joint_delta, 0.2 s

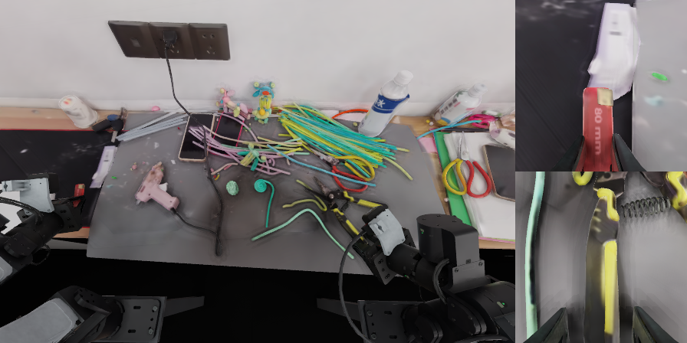R joints 13 30 7 -32 -14 -19, 161 -230 14, 49 36 -79, 60 -80 0, 42. L joints 47 71 14 9 30 26, 242 452 36, 76 10 -64, 15 -99 2, 17. Camera 59 4 557, 46 1 -89, 2 -100 -1

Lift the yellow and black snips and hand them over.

R500500500500500500495 L500505498505497498483
